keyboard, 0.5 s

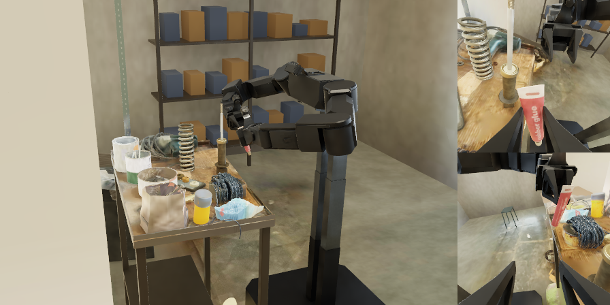R 69 577 1894, 34 20 -92, -94 16 -31, 49. L 59 562 1726, -30 34 89, 91 -19 38, 21. Camera 767, 0 34 94, 100 0 0

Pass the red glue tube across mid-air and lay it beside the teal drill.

L> d22 r13 w68 i21 e1 j9 x14
